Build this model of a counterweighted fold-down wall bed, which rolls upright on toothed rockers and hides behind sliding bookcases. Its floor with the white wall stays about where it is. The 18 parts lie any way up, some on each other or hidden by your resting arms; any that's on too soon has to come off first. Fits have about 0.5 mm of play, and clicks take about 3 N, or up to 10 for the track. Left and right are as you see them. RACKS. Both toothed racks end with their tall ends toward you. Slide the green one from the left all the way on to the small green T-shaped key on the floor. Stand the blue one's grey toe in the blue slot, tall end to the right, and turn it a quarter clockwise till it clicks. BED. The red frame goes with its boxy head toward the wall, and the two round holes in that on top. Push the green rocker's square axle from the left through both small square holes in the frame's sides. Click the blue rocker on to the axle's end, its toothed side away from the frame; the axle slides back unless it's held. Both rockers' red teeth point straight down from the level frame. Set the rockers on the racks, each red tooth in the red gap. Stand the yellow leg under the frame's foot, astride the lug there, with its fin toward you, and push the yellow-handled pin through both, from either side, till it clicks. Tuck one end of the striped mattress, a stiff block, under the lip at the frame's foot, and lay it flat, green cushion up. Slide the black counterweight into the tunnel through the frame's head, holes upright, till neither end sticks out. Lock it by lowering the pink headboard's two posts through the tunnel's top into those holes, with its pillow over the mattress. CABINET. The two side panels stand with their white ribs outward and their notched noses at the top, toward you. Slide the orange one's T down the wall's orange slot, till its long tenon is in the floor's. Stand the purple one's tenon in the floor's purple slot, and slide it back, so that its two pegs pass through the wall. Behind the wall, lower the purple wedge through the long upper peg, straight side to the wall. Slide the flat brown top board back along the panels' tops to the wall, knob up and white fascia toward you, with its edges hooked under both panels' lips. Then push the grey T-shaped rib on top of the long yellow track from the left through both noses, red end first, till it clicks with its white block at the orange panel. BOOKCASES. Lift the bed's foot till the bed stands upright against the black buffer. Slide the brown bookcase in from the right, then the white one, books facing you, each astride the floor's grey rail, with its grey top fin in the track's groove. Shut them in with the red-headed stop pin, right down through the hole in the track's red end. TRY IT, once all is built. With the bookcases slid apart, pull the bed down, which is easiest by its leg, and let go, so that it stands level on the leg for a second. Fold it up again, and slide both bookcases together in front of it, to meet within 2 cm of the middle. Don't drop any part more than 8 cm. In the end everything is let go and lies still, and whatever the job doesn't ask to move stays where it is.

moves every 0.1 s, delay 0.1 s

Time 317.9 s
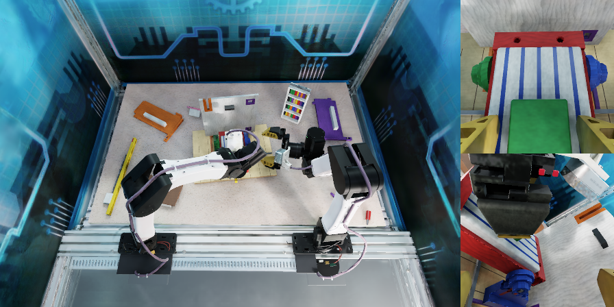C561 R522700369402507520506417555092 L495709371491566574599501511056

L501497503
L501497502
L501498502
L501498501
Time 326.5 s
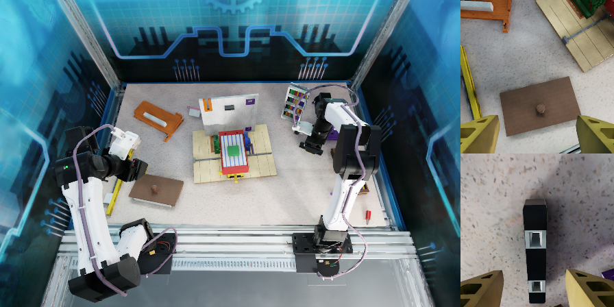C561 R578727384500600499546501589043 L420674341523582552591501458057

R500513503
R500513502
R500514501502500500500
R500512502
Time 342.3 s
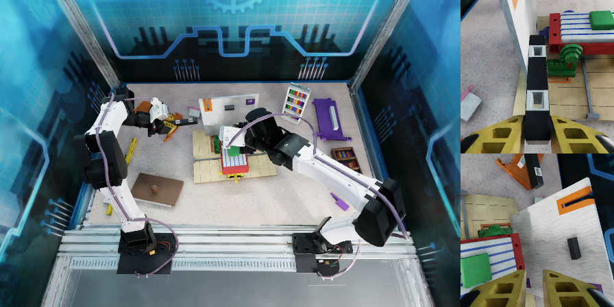C561 R497674369444558559510434574009 L443697392584551518517508402016

R503542502477494489491 L527556493492505494490
R505543501477494490500 L523544489492504495490
R507544499476495490500 L519533486491503495490
R508542497476495491500 L512518488493501496490
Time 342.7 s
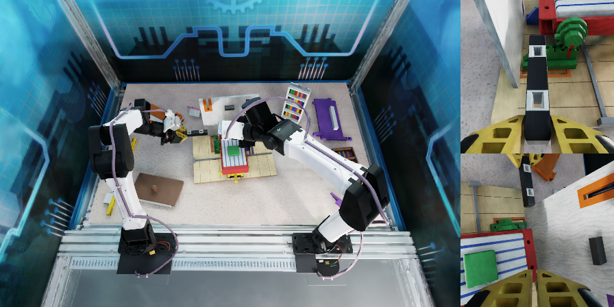C561 R496681374446569547505446584000 L450714391586551511510504401016

R508540496476495492500 L507509490493500496490
R509540494475495492500 L505505489493499496490
R510540493474496493500 L505504488492499496490
R511540492473496494500 L505504487492500496490
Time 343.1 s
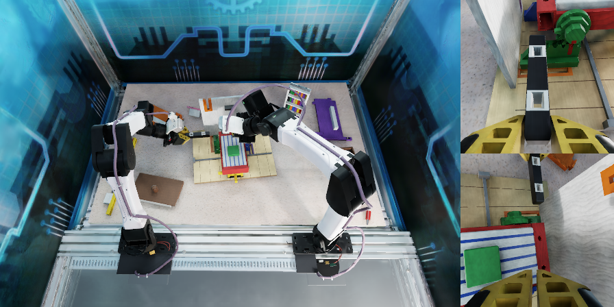C561 R497687378447577535502460592000 L452716392586550511510505401016

R513540491472496495500 L505504487492500496490
R513539490472497495500 L504503488492500496490
R513538488471497496500 L503503490493500497490
R514536488473498496500 L502502492494500498490
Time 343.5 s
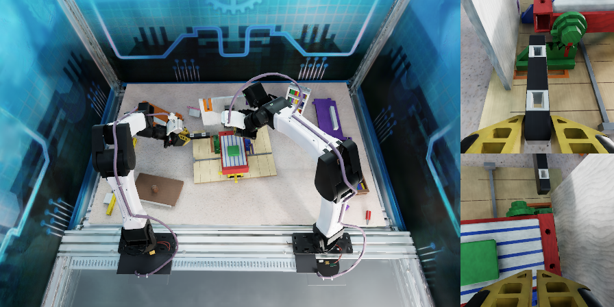C561 R498694382447582521502477597000 L452717390587548510510502401016

R514534489475499496500 L502501494496500499490
R512528485480498496500 L501501496
R509522482484498496500 L500501498
R507518479486497497500
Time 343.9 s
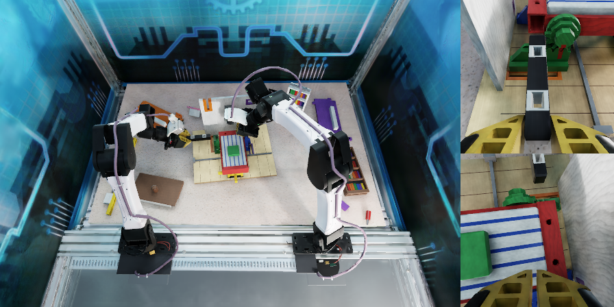C561 R501699385447584511504490599000 L453717388588548508510498401016

R506516481488497497500
R506516482488497496500
R507516483489497496500
R507516484490498496500
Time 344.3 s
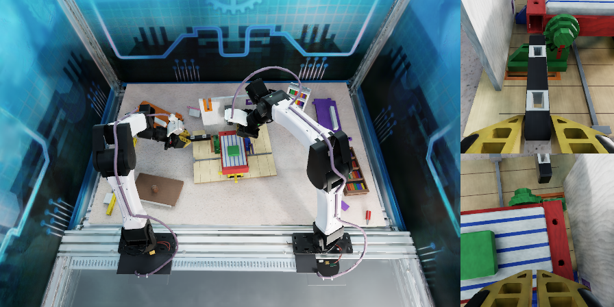C561 R501700383447585508502492600000 L453717388588548507510497401016

R507513486491499497500
R506509490494500497500
R504506493496500498500
R503505496
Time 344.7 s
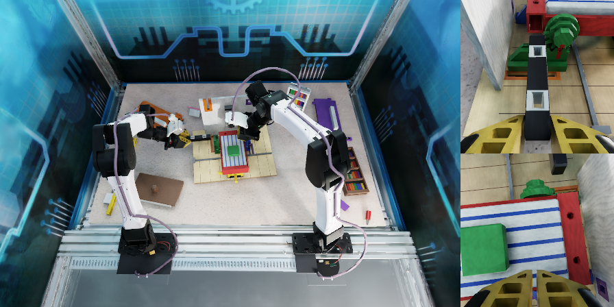C561 R502702381449586502501498600000 L453717388588548507510497401016

R501503498
R501503499
R501503499
R501503499
R500503499
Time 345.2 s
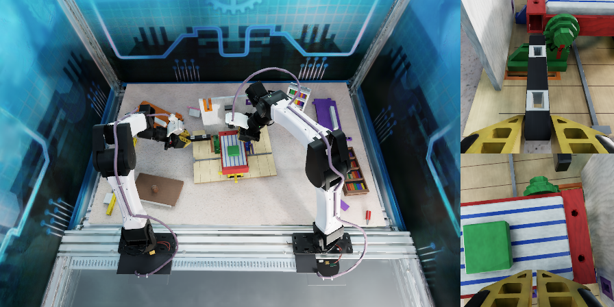C561 R502703380449586501501500600000 L453717388588548507510497401016

hold
hold
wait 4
R500506502 L505500503
R499512503501500501500 L510500505500499500490
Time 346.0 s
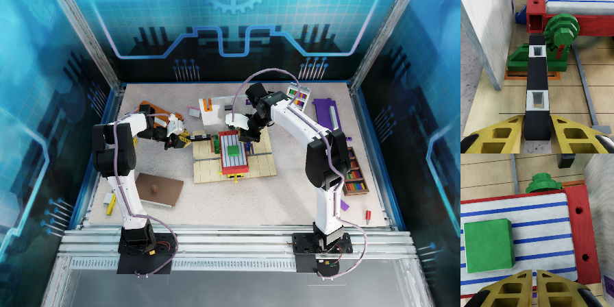C561 R502704379450587500501501600000 L453717388588548507510497401016

R499511504 L510500506
R498510506 L513500505
R497507508504500502500 L513500504
R497504508504500502500 L511500503
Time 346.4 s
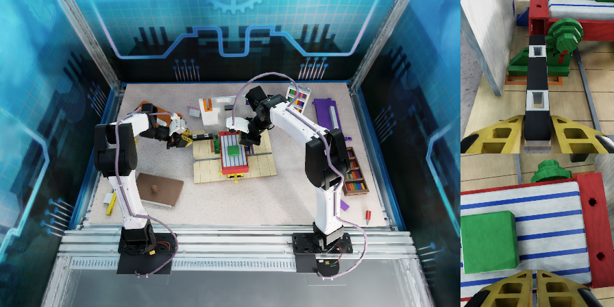C561 R503708378451587498501503600000 L455717389588547507511496401016

R498503508503500501500 L510500501
R498503508503500501500 L510500501
R499505507 L510499501503501501490
R500507506502500499500 L508497501504501501490
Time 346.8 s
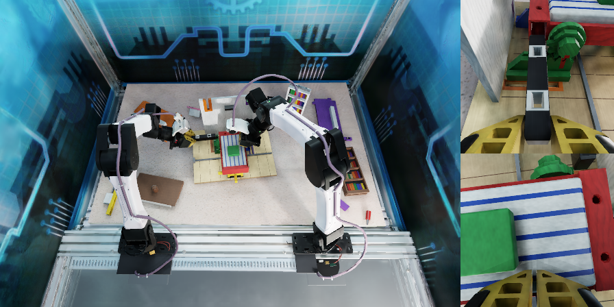C561 R503709378451587498501503600000 L458718389588547507511494401016

R501510505 L505497501504500501490
R501510505 L503496502504500501490
R501510505 L502496502503500501490
R501510505 L502495502504500501490
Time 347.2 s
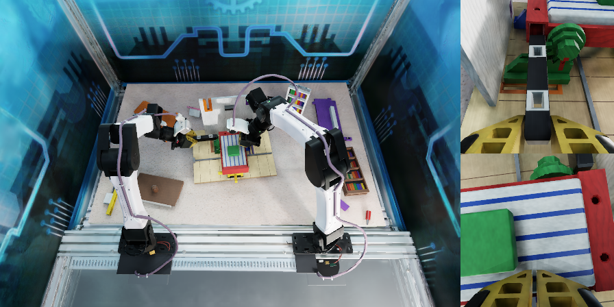C561 R503709378450587498501503600000 L459718389588547506510495401016

R501510505 L502495502504500501490
R501510505 L502496502503500501490
R501510505 L502495501503500501490
R501510505 L501495501
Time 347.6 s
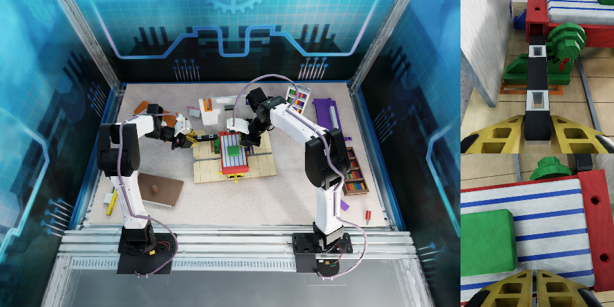C561 R503709378450587498501503600000 L460719389588547506510495401016

R502510505 L500495501
R502510505 L499495501
R502509505 L499496501
R502510504
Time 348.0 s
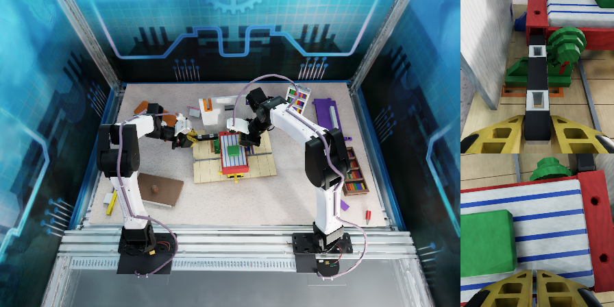C561 R503709378450586498501503600000 L460718389588547507510497401016

R502509504
R502509505
R502509505501500497500
R502509504501500497500
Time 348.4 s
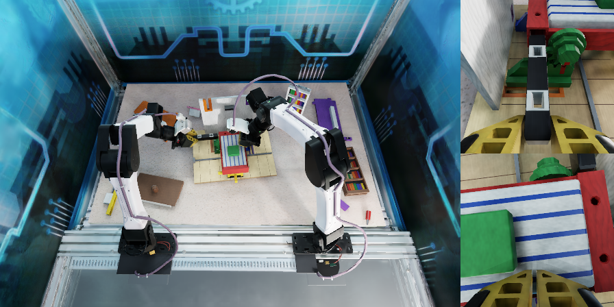C561 R503709378450586498501503600000 L460717389588548508510497401016

R502509504501500497500
R502509505501500497500 L502499500
R502509505501500497500 L503498500
R502510505501500497500 L503498500
R502509505501500497500 L502498500
R502509505501500497500 L501498501
R502509505501500497500 L501498501
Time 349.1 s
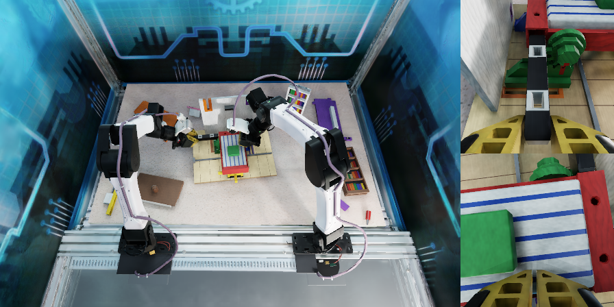C561 R503709378450586498501503600000 L460717389587548507510497401016

R502509505501500497500 L501498501
R502509505501500497500
R502509505501500497500
R502510505501500497500
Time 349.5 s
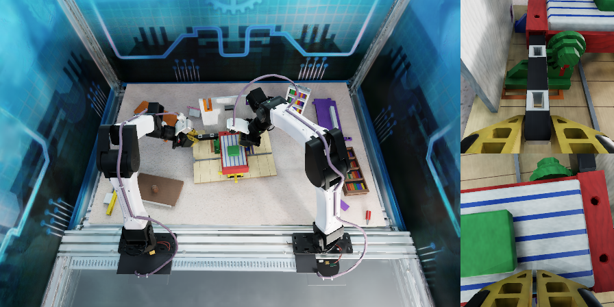C561 R503709378450586498501503600000 L461717389587548507510497401016

R502509505501500497500
R502509504501500497500
R502509505501500497500
R502510505501500497500
R502509505501500497500
R502509505501500497500 L502500501
R502509504501500497500 L503500501
R502509505501500497500 L505500501
R502509505501501497500 L506500501
R502509504501501497500 L506500501
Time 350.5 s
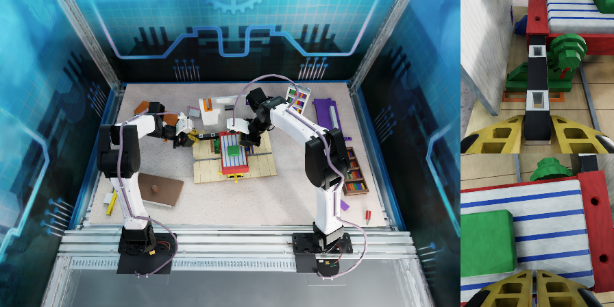C561 R503709378450586498500503600000 L462717390587548508510497401016

R502509504501501497500 L506500500
R502509504501501497500 L504500500
R502509504 L504500500
R501508504 L504500500
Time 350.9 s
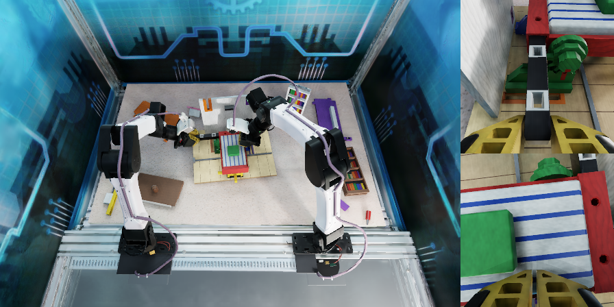C561 R503709378450586498500503600000 L462717390587548508511497401016

R501508504 L504500500
R501508504 L504500500
R501508504 L504500500
R501508504 L504500500
